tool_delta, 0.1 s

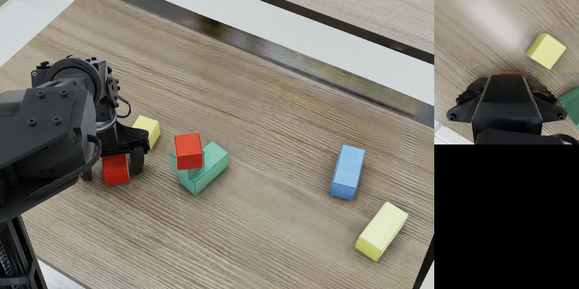R -131 569 381, -1 100 1, 98 1 18, 50. Camera 589, 0 81 59, 100 0 0

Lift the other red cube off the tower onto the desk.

R500504479500499500501
